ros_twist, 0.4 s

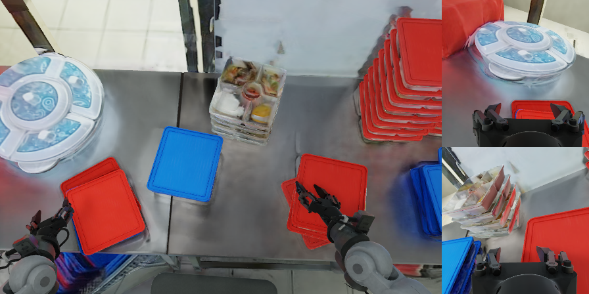R 480 -254 216, 76 33 -56, 7 -90 -43, 64. L 380 472 174, 75 31 -59, 48 -86 17, 86. Camera 117 -35 1261, 41 3 -91, 7 -100 0

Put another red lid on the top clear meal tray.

right_twist: {linear: {x: -0.014, y: 0.139, z: -0.023}, angular: {x: -0.05, y: -0.07, z: 0.24}}
right_gripper: {position: 0.048}
left_twist: {linear: {x: 0.000, y: 0.000, z: 0.000}, angular: {x: 0.00, y: 0.00, z: 0.00}}
left_gripper: {position: 0.087}
